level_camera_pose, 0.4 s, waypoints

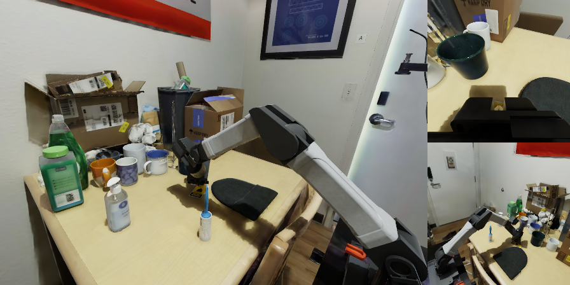R -32 412 663, 12 60 79, 99 0 -15, 0. Camera 425, 2 33 95, 100 -5 0
R492603416512560579599500485000

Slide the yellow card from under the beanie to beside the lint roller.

R482605395504566575600499496000
